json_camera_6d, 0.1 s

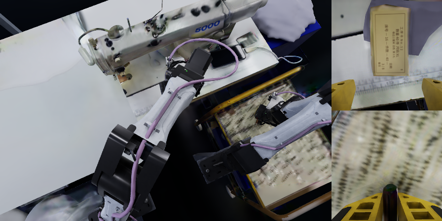R 460 18 928, 11 -5 99, 90 43 -8, 14. L 43 -77 692, -8 -7 99, 97 -23 6, 71. Camera 704, 0 -22 -98
{"right": {"position": [0.460, 0.018, 0.928], "rotation": [0.426, -0.900, -0.092, 0.898, 0.433, -0.082], "gripper": 0.014}, "left": {"position": [0.043, -0.077, 0.692], "rotation": [-0.228, -0.970, -0.089, 0.971, -0.233, 0.061], "gripper": 0.071}}

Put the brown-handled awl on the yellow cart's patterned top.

{"right": {"position": [0.460, 0.018, 0.928], "rotation": [0.426, -0.900, -0.092, 0.898, 0.433, -0.082], "gripper": 0.011}, "left": {"position": [0.043, -0.076, 0.694], "rotation": [-0.231, -0.969, -0.082, 0.970, -0.236, 0.060], "gripper": 0.070}}
